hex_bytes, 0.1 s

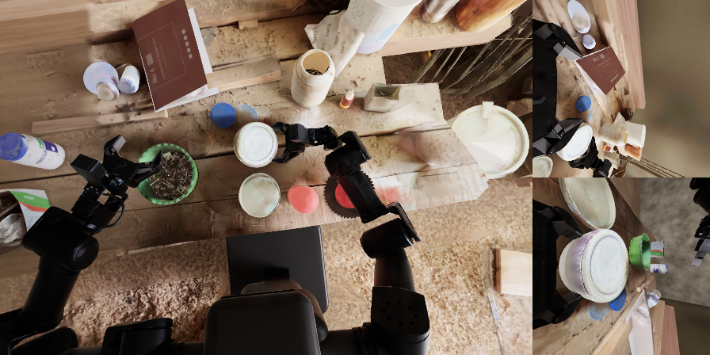R -22 910 175, -89 45 -5, -6 0 100, 98. L -347 669 141, 34 39 86, 93 -1 -36, 106. Camera 940, -4 100 7, 100 4 0

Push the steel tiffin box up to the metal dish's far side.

8387F671A7FA7EC80F096800800800800800800000
